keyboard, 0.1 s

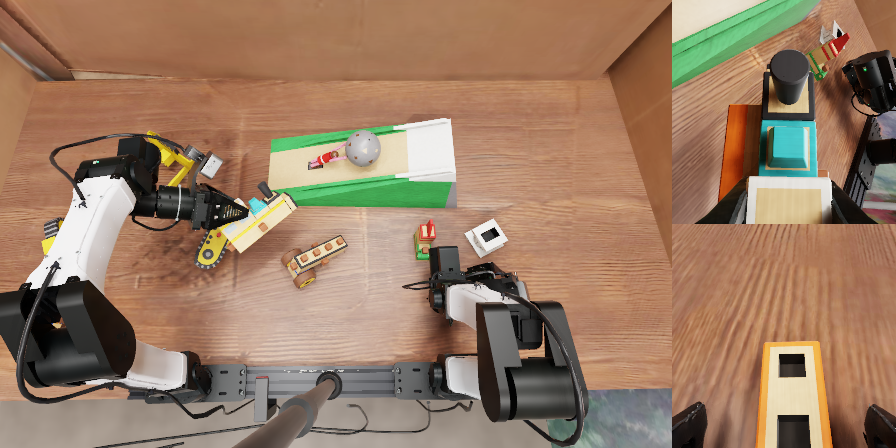R 364 825 129, 86 49 13, 12 4 -99, 71. L -181 660 256, 87 49 8, 46 -72 -53, 31. Camera 850, 0 95 33, 100 0 0

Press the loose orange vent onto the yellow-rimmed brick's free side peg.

L> x31
